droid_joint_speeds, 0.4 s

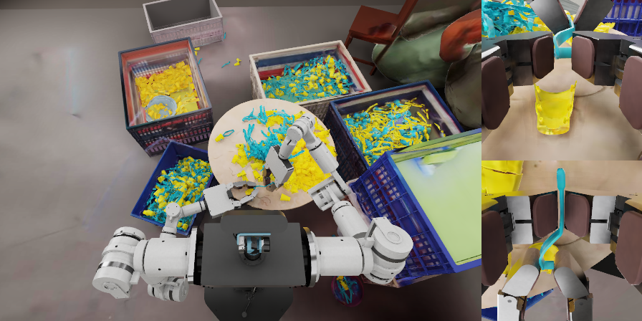R joints 154 -97 53 65 -132 117 115, 417 -108 41, -13 17 -98, -92 -39 5, 15. L joints -67 -100 104 -114 -67 61 81, 404 -46 44, 36 -93 -11, -93 -36 1, 22. Camera -102 27 1354, 46 1 -89, 0 -100 -1

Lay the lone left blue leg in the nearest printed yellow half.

[0.00, 0.00, 0.00, 0.01, 0.00, 0.00, 0.00, 0.88, -0.01, 0.00, 0.00, 0.00, -0.01, 0.00, -0.01, 0.79]
